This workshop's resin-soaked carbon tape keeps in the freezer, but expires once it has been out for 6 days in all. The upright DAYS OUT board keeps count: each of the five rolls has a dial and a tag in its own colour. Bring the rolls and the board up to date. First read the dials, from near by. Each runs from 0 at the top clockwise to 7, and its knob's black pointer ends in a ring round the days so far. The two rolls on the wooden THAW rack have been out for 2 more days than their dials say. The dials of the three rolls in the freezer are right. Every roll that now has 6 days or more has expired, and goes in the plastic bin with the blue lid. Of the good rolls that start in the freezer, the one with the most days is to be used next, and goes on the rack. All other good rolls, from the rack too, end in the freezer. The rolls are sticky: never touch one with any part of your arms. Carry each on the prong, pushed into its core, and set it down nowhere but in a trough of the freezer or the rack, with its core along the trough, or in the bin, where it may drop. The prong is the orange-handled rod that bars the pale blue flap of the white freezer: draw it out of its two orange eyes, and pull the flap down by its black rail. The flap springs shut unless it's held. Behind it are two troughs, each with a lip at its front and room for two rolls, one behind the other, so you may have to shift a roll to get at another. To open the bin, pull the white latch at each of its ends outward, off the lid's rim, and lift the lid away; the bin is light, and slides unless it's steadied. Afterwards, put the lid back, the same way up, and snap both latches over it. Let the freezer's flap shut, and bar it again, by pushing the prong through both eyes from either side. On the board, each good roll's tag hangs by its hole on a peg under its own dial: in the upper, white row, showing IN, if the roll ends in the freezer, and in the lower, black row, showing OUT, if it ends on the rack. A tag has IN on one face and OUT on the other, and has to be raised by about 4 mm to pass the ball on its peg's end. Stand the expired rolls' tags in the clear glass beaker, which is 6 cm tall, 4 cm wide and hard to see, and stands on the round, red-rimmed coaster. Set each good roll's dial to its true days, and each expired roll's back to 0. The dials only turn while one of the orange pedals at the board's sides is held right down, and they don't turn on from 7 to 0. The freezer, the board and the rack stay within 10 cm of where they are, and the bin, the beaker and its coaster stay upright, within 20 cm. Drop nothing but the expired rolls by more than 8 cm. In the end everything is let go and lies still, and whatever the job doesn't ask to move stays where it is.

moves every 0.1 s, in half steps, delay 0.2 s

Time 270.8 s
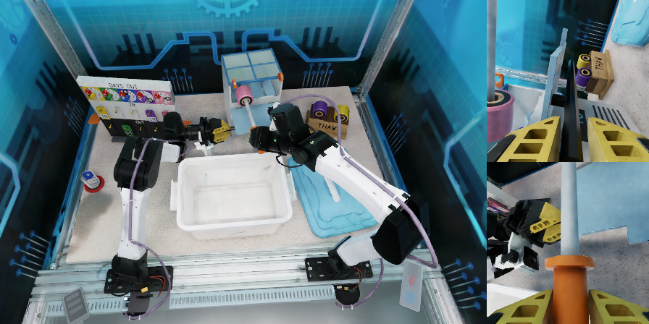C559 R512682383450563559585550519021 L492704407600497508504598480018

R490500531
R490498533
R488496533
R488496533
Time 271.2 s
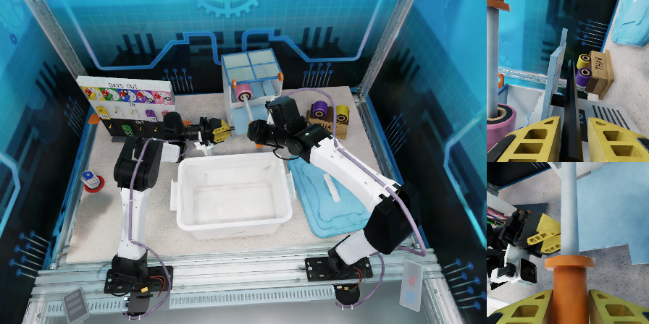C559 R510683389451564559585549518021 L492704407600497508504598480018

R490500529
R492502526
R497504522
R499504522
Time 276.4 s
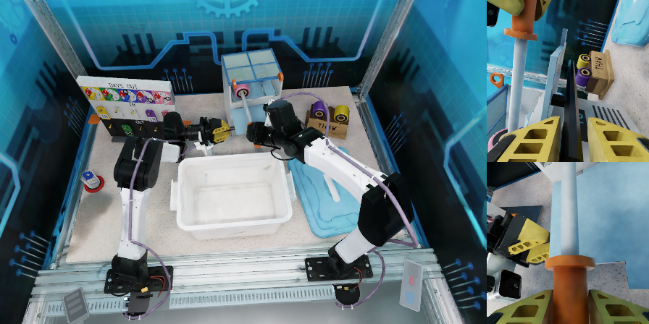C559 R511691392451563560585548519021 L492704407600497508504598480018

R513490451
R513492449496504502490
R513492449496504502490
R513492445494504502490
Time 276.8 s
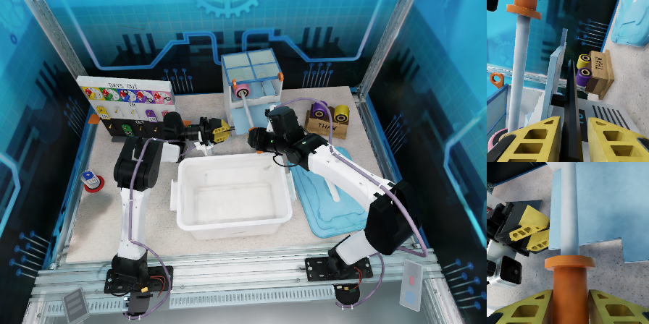C559 R512691387451563561586548520021 L492704407600497508504598480018

R515490445494504502490
R522484435496504504490
R528474428498502506490
R550464435497504510490
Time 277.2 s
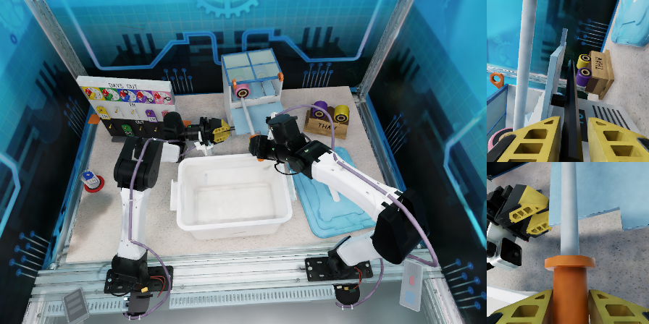C559 R513692379451565559586548519021 L492704407600497508504598480018

R569452450499506514490
R570456462499506514490
R578460474495504518490
R575462480493498520490
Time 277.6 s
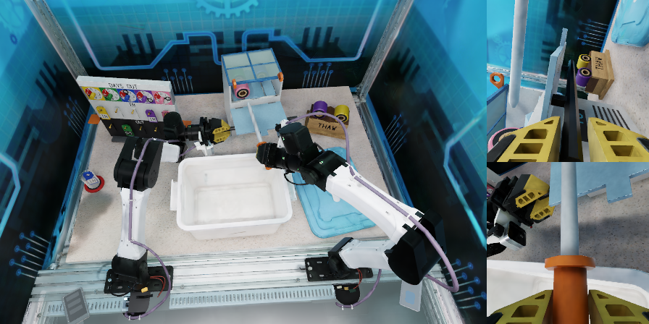C559 R521687372450562561584551518021 L492704407600497508504598480018

R561470484493494518490
R537468490497486520490
R514466499501478520490
R503468516503482516490
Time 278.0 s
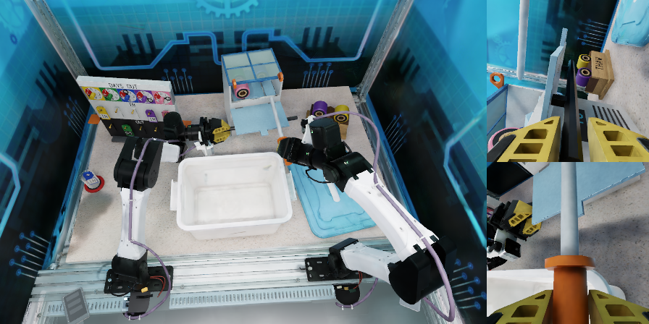C559 R533683374448560561581558512021 L492704407600497508504598480018

R496472534503488512490
R482470541506490508490
R481460549512492509490
R481450553518494509490
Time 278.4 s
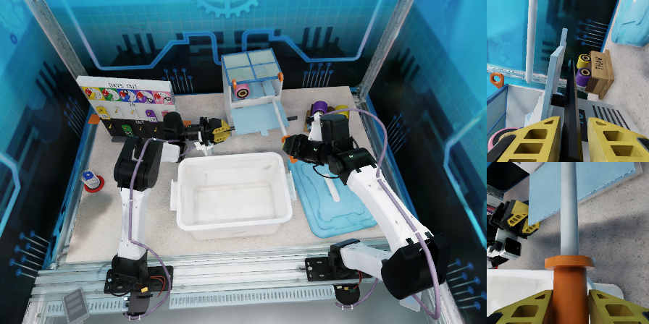C559 R535686377444561556578562510021 L492704407600497508504598480018

R481448559520494509490
R480450561520494509490
R480454561520494509490
R483460559518496507490
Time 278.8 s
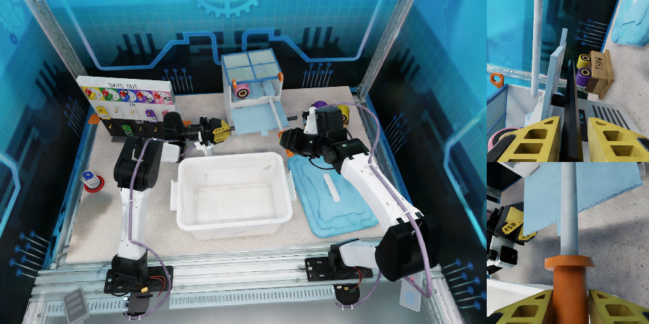C559 R533688384443562555578562511021 L492704407600497508504598480018

R483464559518496507490
R482468561518496507490
R484472561518496507490
R487468545516496507490
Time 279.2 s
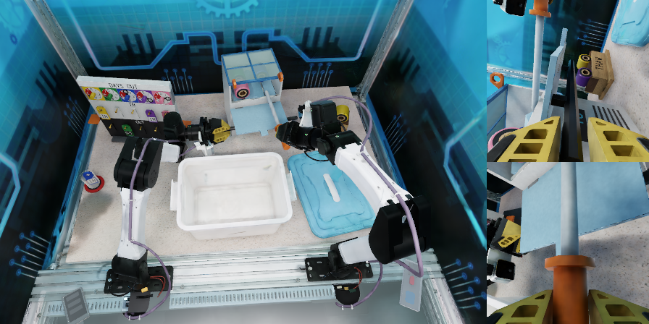C559 R531690392443561556578562512021 L492704407600497508504598480018

R490470539512496507490
R490472535510496507490
R490476537510496507490
R490478533508498506490
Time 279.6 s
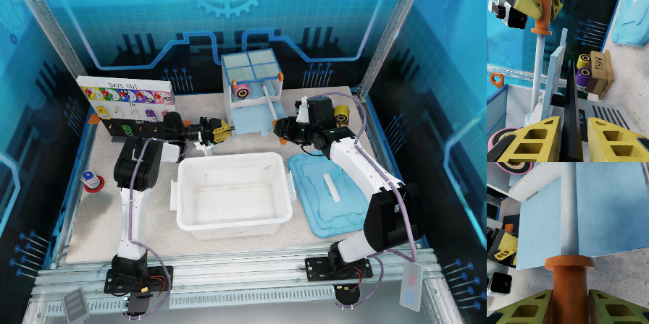C559 R530691398443559557577562514021 L492704407600497508504598480018

R492480528506498506490
R493478520504498506490
R495478520504498506490
R495480520504498506490
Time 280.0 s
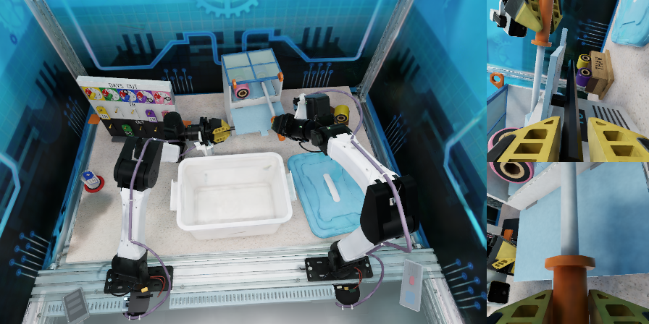C559 R529692401442558557577562515021 L492704407600497508504598480018

R495482524504498506490
R493484524
R495484518
R495482512
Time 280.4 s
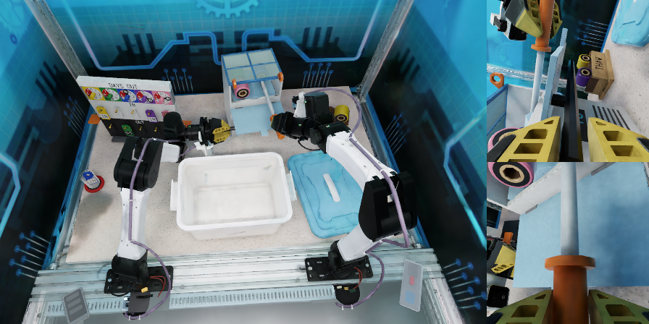C559 R529692403442558558577562516021 L492704407600497508504598480018

R498482508
R498482508
R498482508
R498482508
R498482506
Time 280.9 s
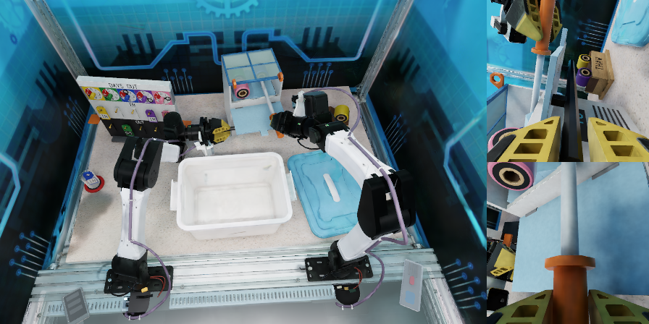C559 R528692404442557558577562516021 L492704407600497508504598480018

R498482504
R498484502
R498488500
R500496498
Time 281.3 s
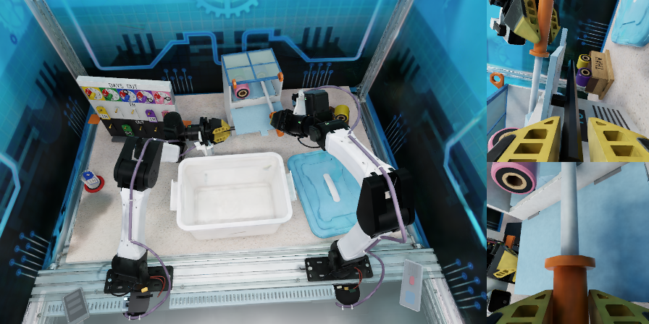C559 R528690405441556558576563517021 L492704407600497508504598480018

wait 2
R502500498
R504498500498500498490
R504498500
R502496502
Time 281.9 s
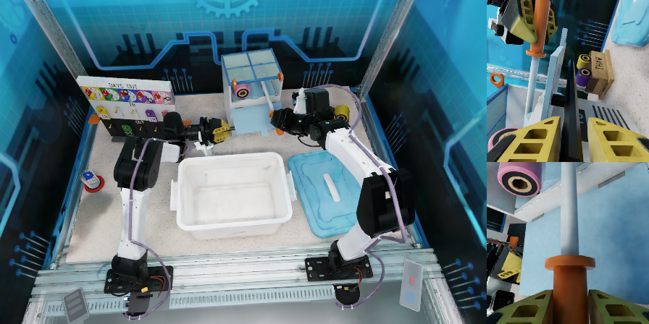C559 R528690405440556557575564516021 L492704407600497508504598480018

hold
hold
hold
hold
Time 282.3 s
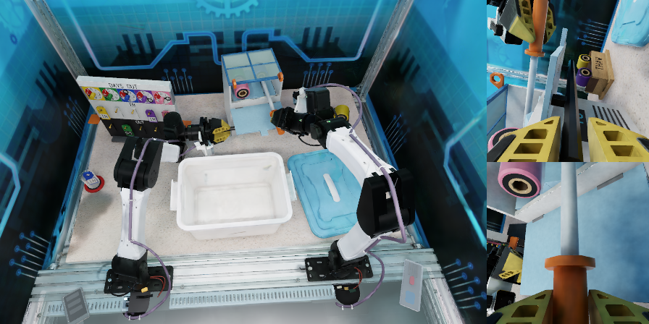C559 R529689405441556557576564516021 L492704407600497508504598480018

hold
hold
hold
hold
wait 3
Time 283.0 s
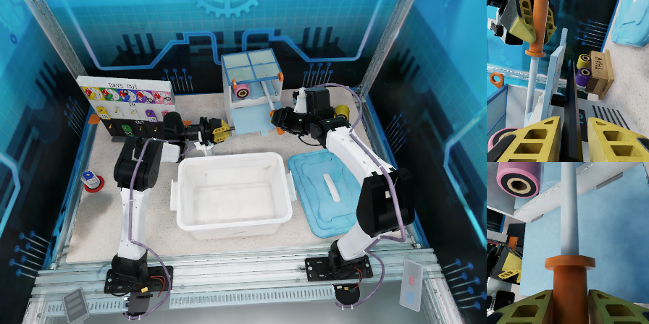C559 R529690406441557557576564516021 L492704407600497508504598480018

R500500506
R497500512
R499500510
R499500510
R499500512
R497498516
R497500518
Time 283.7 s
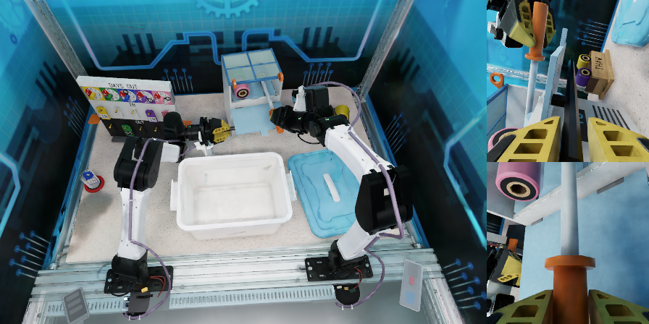C559 R528689407441556557576563516021 L492704407600497508504598480018

R499502510
R500502504
hold
hold
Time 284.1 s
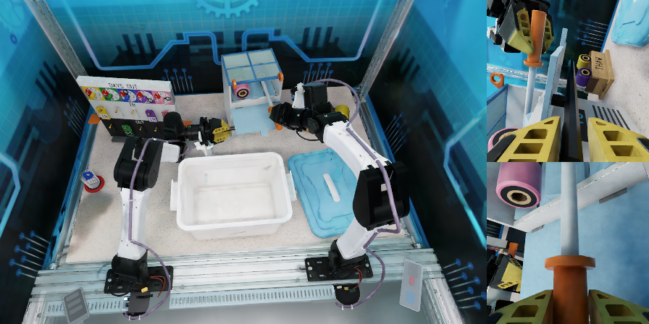C559 R527689410441556557576563516021 L492704407600497508504598480018

hold
R499502510
R497502522
R496502530
R496502532
R496502530
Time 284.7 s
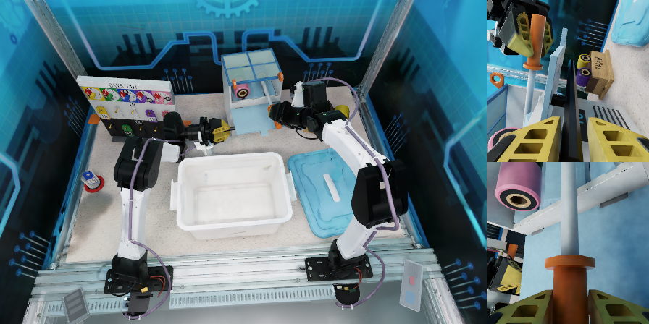C559 R527689412441556557576563516021 L492704407600497508504598480018

R494500530
R497502520
R500506508
R502498496496500500490
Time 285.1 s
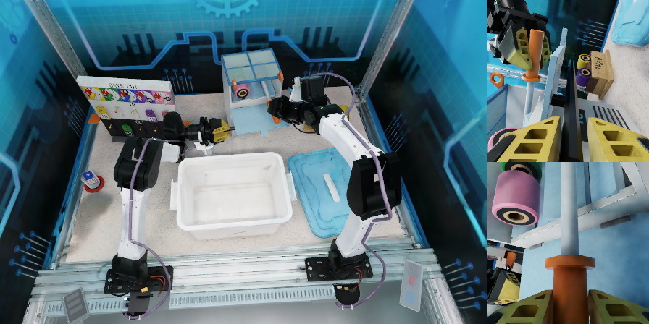C559 R526689418441556558576563516021 L492704407600497508504598480018

R502488494
R502476496
R500470496
R500466498
